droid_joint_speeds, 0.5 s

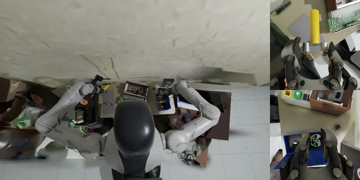R joints 14 -26 -37 -86 -52 -52 -11, 396 -259 110, 0 65 -76, 100 2 2, 22. L joints -26 -23 33 -101 -16 -6 -49, 434 272 199, 20 -37 -91, -51 -83 23, 59. Camera 70 -22 1280, 31 0 -95, -5 -100 -2

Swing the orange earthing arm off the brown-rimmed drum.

[0.19, -0.36, -0.18, -0.20, 0.60, 0.39, 0.67, 0.82, 0.00, 0.00, 0.00, 0.00, 0.00, 0.00, 0.00, 0.85]
